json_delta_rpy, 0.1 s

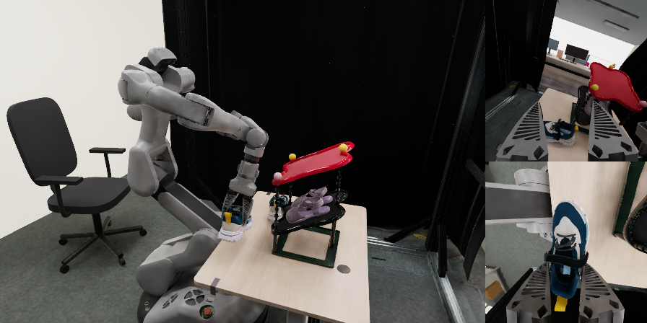R 381 -151 156, -19 -28 -94, 98 -3 -19, 80. L 359 269 346, 94 2 -35, 14 -94 31, 118. Camera 780 -1136 786, -32 88 -34, 94 34 0

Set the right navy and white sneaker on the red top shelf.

{"right": {"position": {"x": 1.4, "y": 9.0, "z": 23.6}, "rotation": {"roll": -1.1, "pitch": -0.8, "yaw": 3.6}, "grip": 0.58}}
